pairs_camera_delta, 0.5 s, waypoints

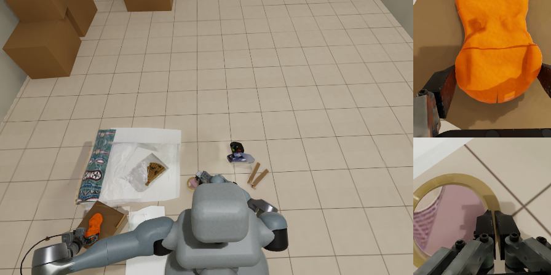R -77 315 1633, -51 9 86, 56 -72 41, 4. L -661 559 1241, -2 7 100, 100 -9 2, 75. Camera 1609, -3 -51 -86

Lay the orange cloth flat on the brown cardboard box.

R: position x=-5 y=+1 z=+4 rotation rx=+0.2 ry=-0.2 rz=-0.2 grip=-4 | L: position x=-1 y=+7 z=+5 rotation rx=+0.1 ry=-0.2 rz=-0.2 grip=-3
